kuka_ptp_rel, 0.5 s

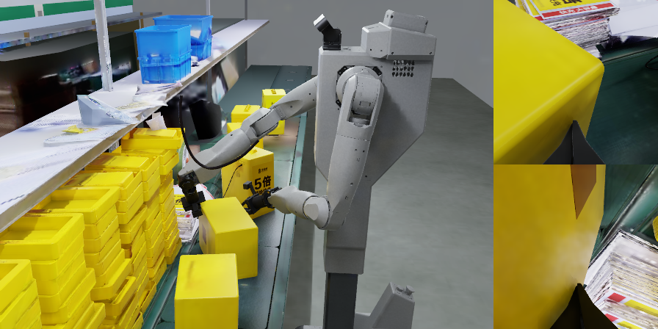R joints -57 -12 89 43 31 -20 84, 635 -123 185, -16 -40 -90, 92 28 -28, 0. L joints 10 11 -66 -81 31 8 -39, 452 -189 184, 81 -34 -47, -39 -92 -1, 0. Torso joints -65. Base. Camera 216 1871 1153, 9 -93 -34, -99 -10 0

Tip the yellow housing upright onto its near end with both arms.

R: PTP_REL {A1 0.09, A2 -1.96, A3 0.26, A4 3.49, A5 -0.35, A6 -1.67, A7 0.25}
L: PTP_REL {A1 0.15, A2 0.19, A3 0.26, A4 -0.05, A5 0.65, A6 0.46, A7 0.96}
